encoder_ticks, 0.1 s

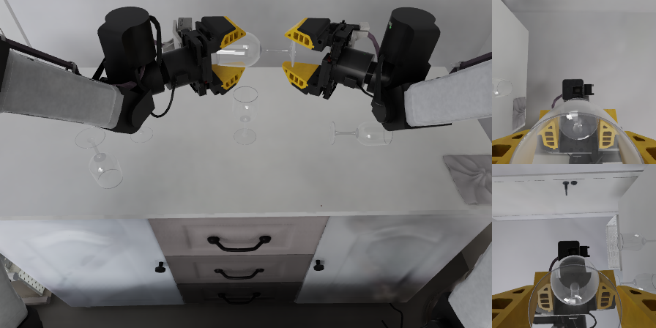R joints 7 103 53 46 -53 89, 438 -95 268, 50 86 -2, -4 0 -100, 53. L joints -21 108 60 47 40 -90, 438 -4 268, 48 -88 -2, 1 -2 100, 57. Camera -80 -5 602, 63 -2 -78, -2 -100 1
2127,3216,2654,2573,1445,3058,53,1808,3280,2729,2582,2505,1025,57

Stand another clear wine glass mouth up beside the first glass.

2127,3216,2654,2573,1445,3058,48,1808,3280,2729,2582,2505,1025,52
